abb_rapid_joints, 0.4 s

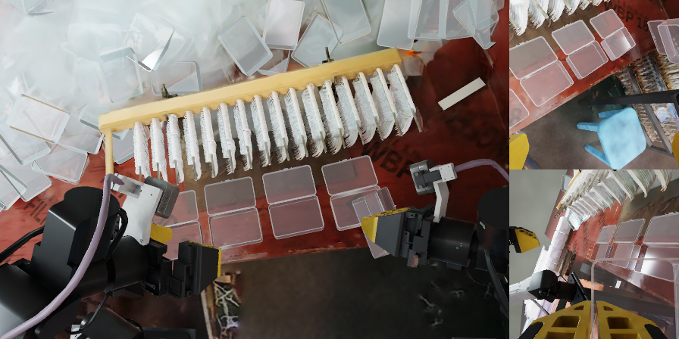R joints 32 50 18 10 -39 47, 180 -71 171, 27 92 -28, 40 -37 -84, 2. L joints -29 39 52 -64 19 -21, 137 173 223, 37 -57 -74, -35 -82 45, 93. Camera -4 -4 933, 32 12 -94, 4 -99 -12
T_ROB_R: MoveAbsJ [31.8,50.2,18.2,10.2,-39.3,46.7], vmax, fine, tool0;
T_ROB_R: g_MoveTo 1.7;
T_ROB_L: MoveAbsJ [-29.3,39.1,52.4,-64.5,18.7,-20.7], vmax, fine, tool0;
T_ROB_L: g_MoveTo 93.3;

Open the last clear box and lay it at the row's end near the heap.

T_ROB_R: MoveAbsJ [25.7,50.3,24.9,-17.3,-39.8,-5.6], vmax, fine, tool0;
T_ROB_R: g_MoveTo 0.0;
T_ROB_L: MoveAbsJ [-18.2,40.8,54.0,-76.0,11.8,9.3], vmax, fine, tool0;
T_ROB_L: g_MoveTo 93.6;
